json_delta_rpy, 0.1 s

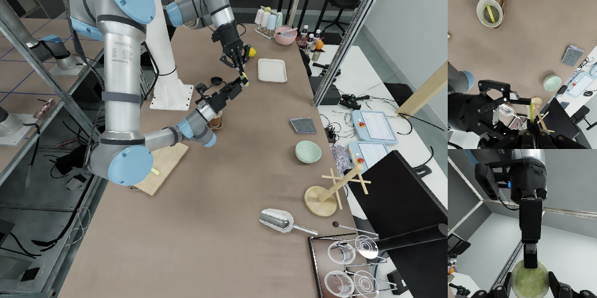R 452 -387 435, 73 55 41, 32 -80 50, 62. L 447 -373 461, 41 -36 -84, 85 48 22, 6. Camera 413 -1070 914, -3 57 -82, 100 6 1

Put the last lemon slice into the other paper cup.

{"right": {"grip": 0.85}, "left": {"position": {"x": 0.4, "y": 1.9, "z": 2.1}, "rotation": {"roll": 0.1, "pitch": 0.2, "yaw": 0.0}, "grip": 0.00}}
